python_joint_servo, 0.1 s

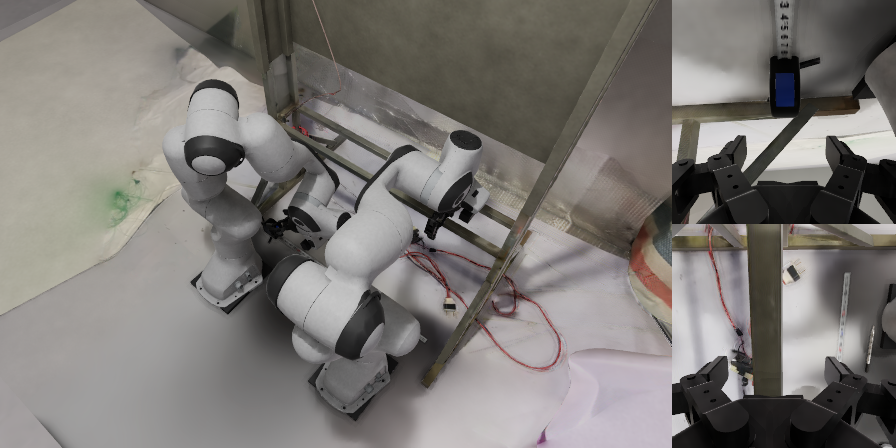R joints 0 -43 1 -153 1 111 45, 330 -245 327, 3 1 -100, -100 0 -3, 85. L joints 0 -9 -49 -170 29 116 -23, 175 235 104, -4 81 -58, -100 0 7, 70. Camera -428 -495 1383, 45 36 -82, 63 -78 0
right.servo_j([-0.002, -0.756, 0.015, -2.669, 0.016, 1.946, 0.789])
right.gripper.move(0.085)
left.servo_j([-0.002, -0.159, -0.854, -2.967, 0.504, 2.023, -0.403])
left.gripper.move(0.070)

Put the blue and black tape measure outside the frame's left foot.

left.servo_j([0.003, -0.081, -0.854, -2.974, 0.594, 2.046, -0.552])
